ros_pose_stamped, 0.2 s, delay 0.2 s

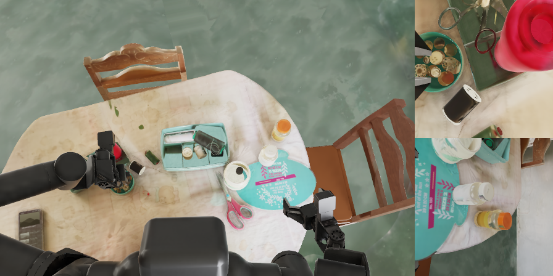R 257 -330 127, 78 22 -59, 27 -96 0, 107. L 301 248 50, 3 -1 -100, 18 -98 1, 28. Camera 54 -44 1171, 34 0 -94, 1 -100 0
right_pose: {position: {x: 0.2565, y: -0.3298, z: 0.1268}, orientation: {x: -0.884, y: -0.122, z: -0.448, w: 0.064}}
right_gripper: {position: 0.1066}
left_pose: {position: {x: 0.3011, y: 0.2485, z: 0.0500}, orientation: {x: 0.996, y: 0.088, z: 0.014, w: 0.004}}
left_gripper: {position: 0.0275}

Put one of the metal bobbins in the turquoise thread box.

left_pose: {position: {x: 0.2959, y: 0.2454, z: 0.0437}, orientation: {x: 0.970, y: 0.242, z: 0.004, w: 0.001}}
left_gripper: {position: 0.0266}
